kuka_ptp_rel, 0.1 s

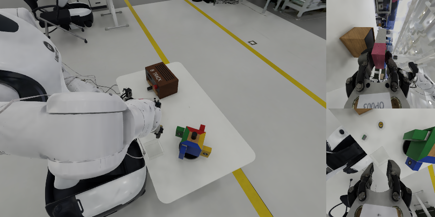R joints 23 -54 -62 -108 11 3 23, 390 -182 187, 18 25 -95, 82 -57 0, 38. L joints 96 -69 -44 -78 -13 -26 20, 402 76 111, 93 -36 -10, 10 -3 99, 28. Camera 281 -559 865, 24 57 -78, 92 -39 0

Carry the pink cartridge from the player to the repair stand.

R: GRIP(37.9)
L: PTP_REL {A1 -0.27, A2 -0.35, A3 0.11, A4 0.82, A5 0.02, A6 -0.42, A7 -0.11}
L: GRIP(11.9)
